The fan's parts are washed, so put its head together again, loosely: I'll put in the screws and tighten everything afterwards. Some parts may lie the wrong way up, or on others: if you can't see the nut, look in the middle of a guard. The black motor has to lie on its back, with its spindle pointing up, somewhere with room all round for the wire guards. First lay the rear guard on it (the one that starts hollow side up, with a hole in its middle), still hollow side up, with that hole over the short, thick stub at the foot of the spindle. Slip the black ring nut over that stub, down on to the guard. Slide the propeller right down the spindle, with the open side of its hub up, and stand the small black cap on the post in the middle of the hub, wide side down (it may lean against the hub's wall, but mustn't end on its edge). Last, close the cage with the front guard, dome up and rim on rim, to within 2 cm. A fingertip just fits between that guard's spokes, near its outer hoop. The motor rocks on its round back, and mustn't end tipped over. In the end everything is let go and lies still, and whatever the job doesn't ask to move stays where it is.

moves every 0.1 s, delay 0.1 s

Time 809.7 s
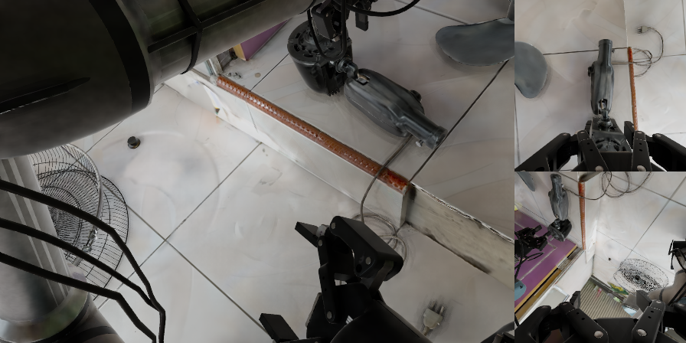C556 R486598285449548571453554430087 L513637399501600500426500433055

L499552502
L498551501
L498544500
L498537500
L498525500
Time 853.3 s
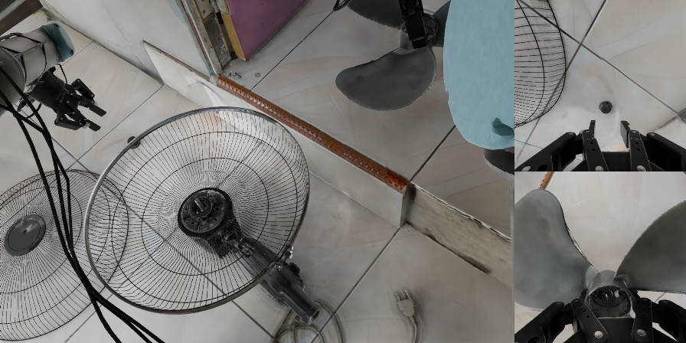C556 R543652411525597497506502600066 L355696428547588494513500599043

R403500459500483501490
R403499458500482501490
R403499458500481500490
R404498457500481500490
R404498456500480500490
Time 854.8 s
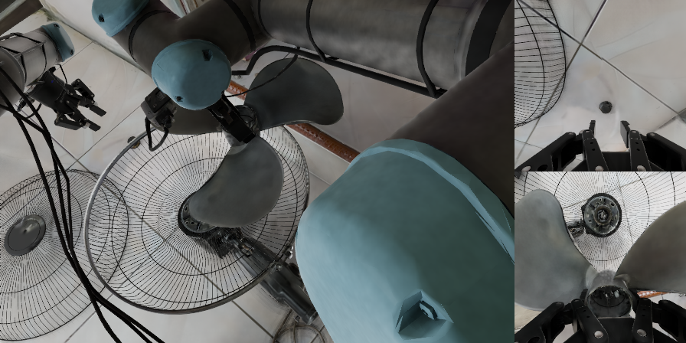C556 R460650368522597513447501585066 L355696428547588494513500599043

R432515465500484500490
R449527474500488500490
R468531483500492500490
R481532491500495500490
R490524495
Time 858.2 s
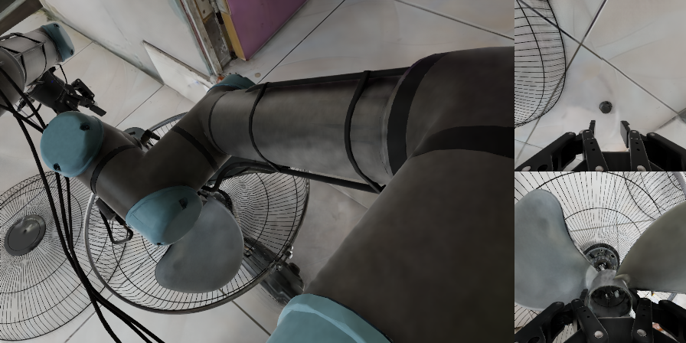C556 R436664350509593535435479573066 L355696428547588494513500599043

R498509495
R499506496
R499505497
R500504497
R500504498
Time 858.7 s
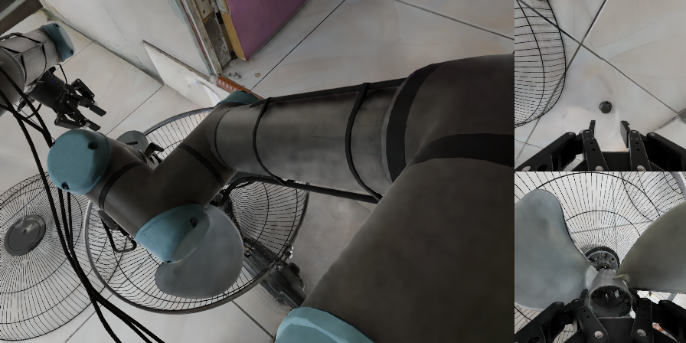C556 R435665349507592538436475573066 L355696428547588494513500599043

R500504498
R500503499
R500502499
hold
hold
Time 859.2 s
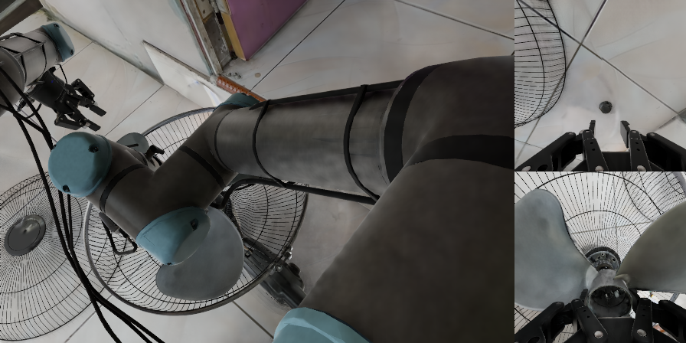C556 R435666348507592538436476572066 L355696428547588494513500599043

hold
R500500500
R500501500
hold
R499502500
R498503500
R497503500
R496502501
R497502502
R499502504
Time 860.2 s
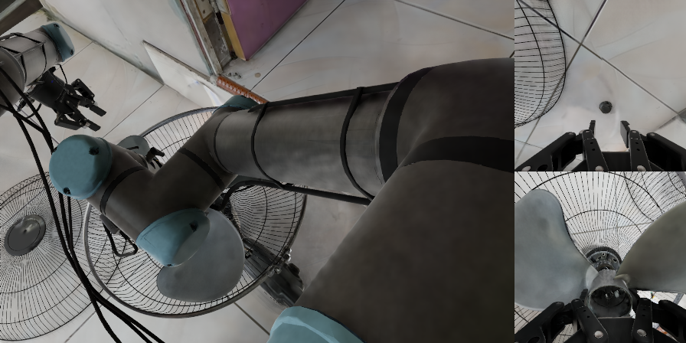C556 R435668348508592537435476572066 L355696428547588494513500599043

R501502505
R502501506
R502501505
R501500505
R498500502
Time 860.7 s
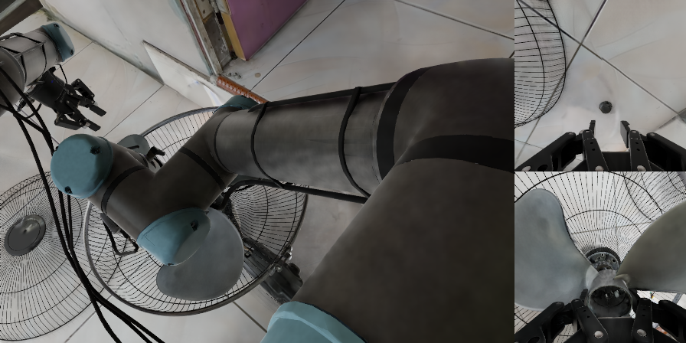C556 R435668349507592538435476572066 L355696428547588494513500599043

R496500500
R496500500
R496500499
R497500501
R499501503
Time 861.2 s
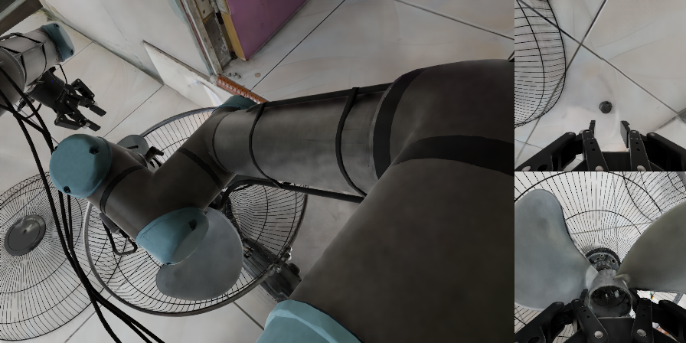C556 R434668349508592537435476572066 L355696428547588494513500599043

R501501504
R502501506
R502500505
R501500504
R499500503499500499490
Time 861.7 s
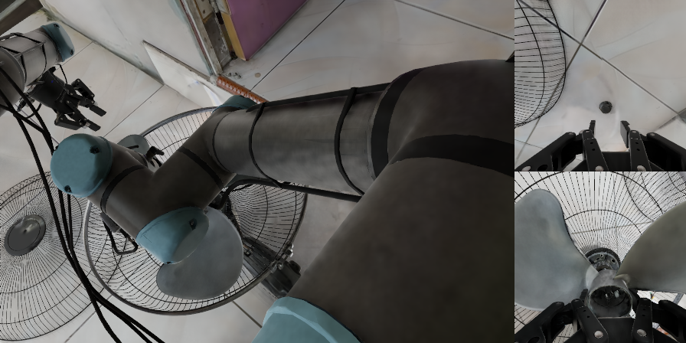C556 R434669349508592537435476572066 L355696428547588494513500599043

R497499502498500497490
R496499502496500496490
R496499501497500497490
R496499501495500496490
R497499502495500496490
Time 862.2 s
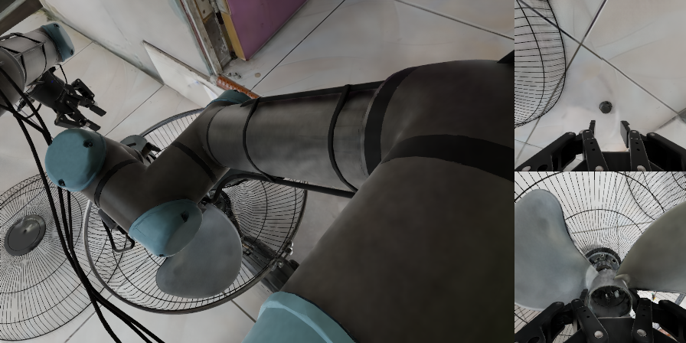C556 R433669350510593535435480573066 L355696428547588494513500599043

R497499502494500495490
R498499503495500496490
R498499503495500496490
R499500504495500496490
R499500505494500495490
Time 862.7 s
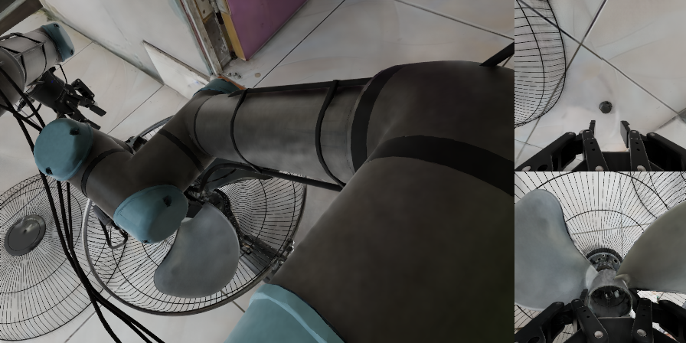C556 R433669350515594530434487574066 L355696428547588494513500599043

R499501505494500495490
R499501505495500496490
R499500504495501496490
R498500504494501495490
R498500504494501495490
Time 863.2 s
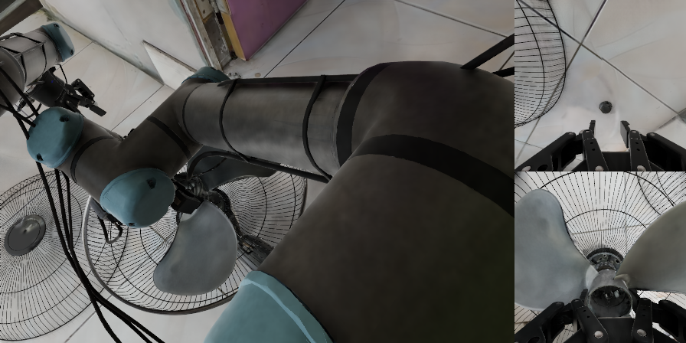C556 R432669351520595525433494574066 L355696428547588494513500599043

R498499503494500495490
R499499503496500497490
R499500502497500498490
R500500502
hold
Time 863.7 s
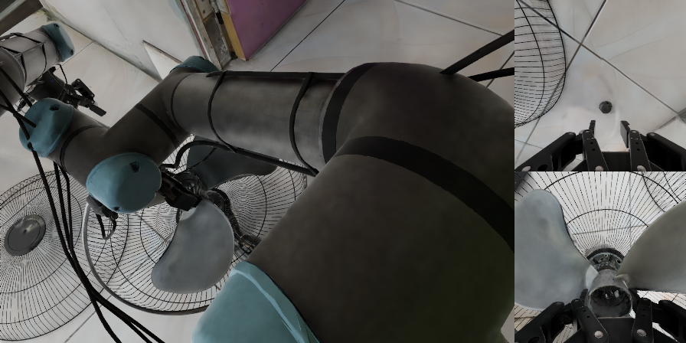C556 R432669351524595520433501574066 L355696428547588494513500599043

R500501502
hold
R500500500
hold
hold
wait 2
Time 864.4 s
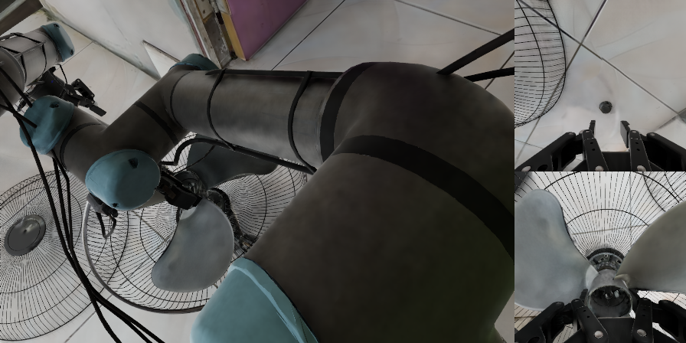C556 R432669352525595519433502574066 L355696428547588494513500599043

hold
hold
hold
hold
hold
hold
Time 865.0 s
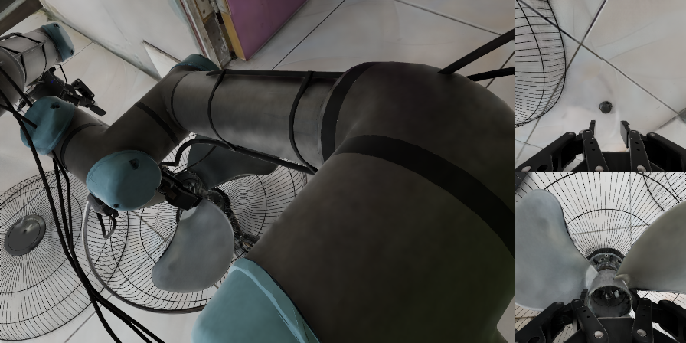C556 R432669351524595519433502575066 L355696428547588494513500599043

hold
R500501500
R501502500
R501502500
R501503500
R501504500
R501505500
R501505500
R501506500
R501507500
R501507500
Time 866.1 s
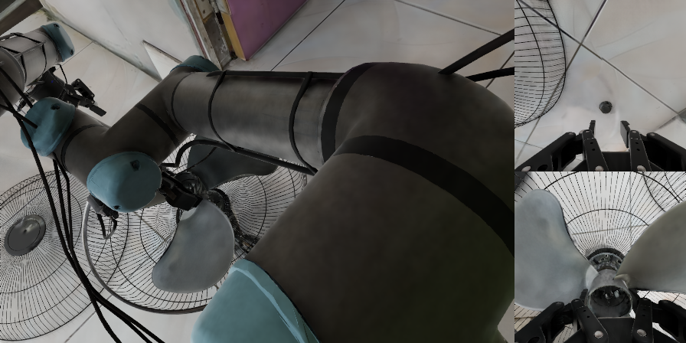C556 R432670351524595520433502574066 L355696428547588494513500599043

R501507500
R501508500
R501508500
R501508499
R501507499
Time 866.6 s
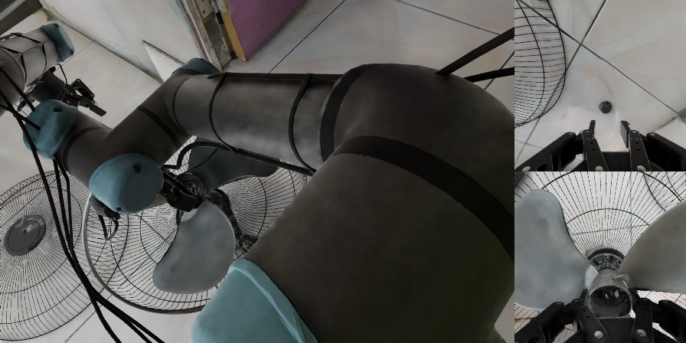C556 R432671351524595520433502574066 L355696428547588494513500599043

R501507499
R501507500
R501507500
R501507500
R501506500
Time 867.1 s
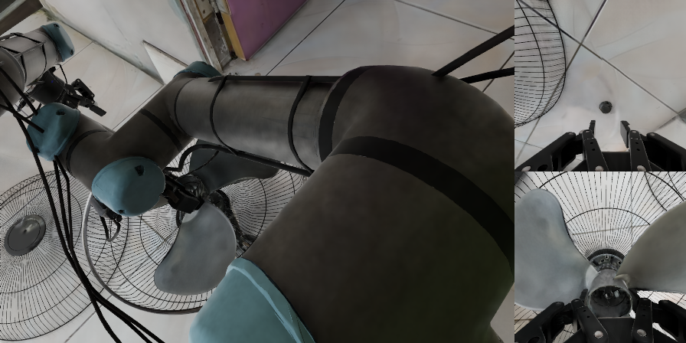C556 R432672351524595520433502574066 L355696428547588494513500599043

R501506500
R501506500
R501506500
R501505500
R501505500
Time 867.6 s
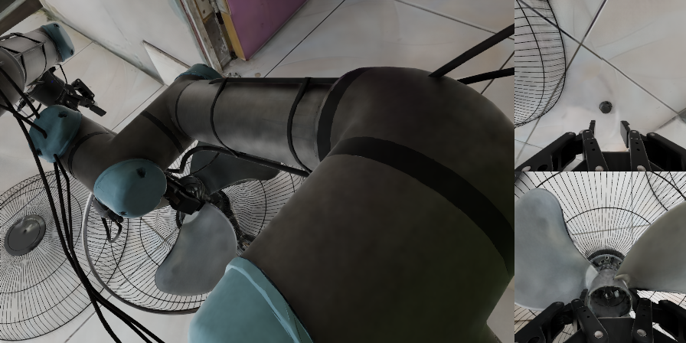C556 R432673351524595520433502574066 L355696428547588494513500599043

R501504500
R501503500
R501502500
R500502500
hold
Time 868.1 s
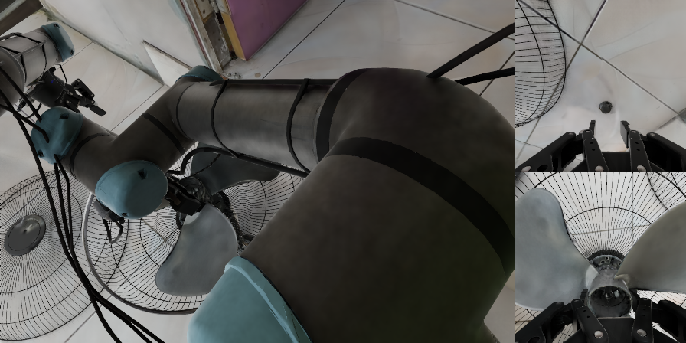C556 R432674351524595520433502574066 L355696428547588494513500599043

hold
hold
hold
hold
hold
R500498500500500500518
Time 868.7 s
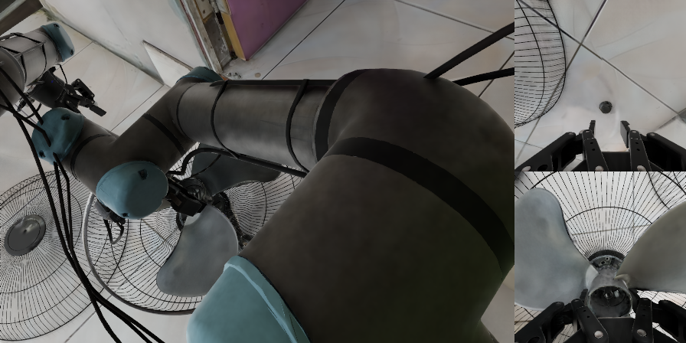C556 R432675351525595519433502574066 L355696428547588494513500599043

R500498500500500500518
R502491502500500500518
R504485504500500500518
R508472506501500500516
R512461509
